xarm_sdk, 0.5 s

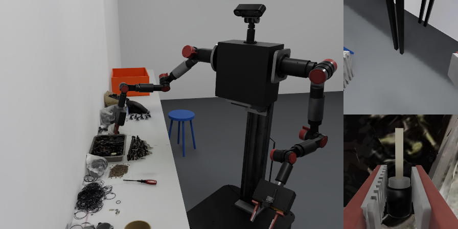R 404 -724 84, 25 -10 -96, -37 -93 0, 17. L 548 396 81, 75 2 -67, 0 -100 -2, 70. Base. Camera 1478 795 872, -68 -64 -34, -69 73 0
right.set_servo_cartesian([403.7, -724.1, 84.4, -179.8, -15.3, -22.0])
right.set_gripper_position(208)
left.set_servo_cartesian([548.1, 395.8, 80.6, -178.0, -48.3, -1.5])
left.set_gripper_position(850)
base.move(0.0, 0.0, 0.0)

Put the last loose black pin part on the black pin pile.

right.set_servo_cartesian([403.0, -716.8, 102.2, -179.8, -15.3, -22.0])
right.set_gripper_position(0)
left.set_servo_cartesian([548.1, 395.7, 80.6, -178.1, -48.3, -1.4])
